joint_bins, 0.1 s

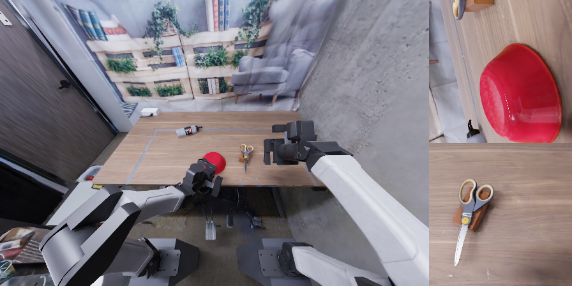R joints 0 75 69 -44 0 0, 327 -249 188, 64 0 -77, 0 -100 0, 74. L joints -33 92 32 30 -6 88, 379 80 80, 79 -38 -49, -43 23 -87, 73. Camera 19 8 642, 68 1 -73, 0 -100 -2

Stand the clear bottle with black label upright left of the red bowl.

128 128 128 128 128 128 255 132 131 139 119 125 125 255
